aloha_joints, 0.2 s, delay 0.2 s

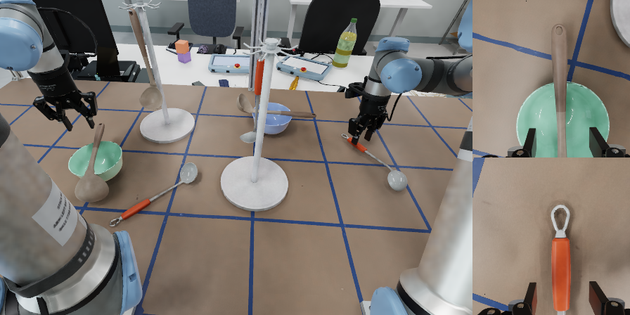R joints 80 -57 92 -119 -94 -35, 632 -375 44, -13 -6 -99, 43 -90 0, 52. L joints -59 -91 -116 -60 89 14, 472 495 173, 3 1 -100, 28 -96 0, 52. Camera -35 30 598, 70 4 -71, 7 -100 2
[-1.035, -1.594, -2.021, -1.055, 1.557, 0.251, 0.60, 1.389, -0.993, 1.600, -2.077, -1.649, -0.615, 0.60]

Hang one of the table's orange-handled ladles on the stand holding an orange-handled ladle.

[-1.036, -1.594, -2.021, -1.056, 1.557, 0.251, 0.59, 1.392, -0.955, 1.611, -2.127, -1.648, -0.612, 0.14]
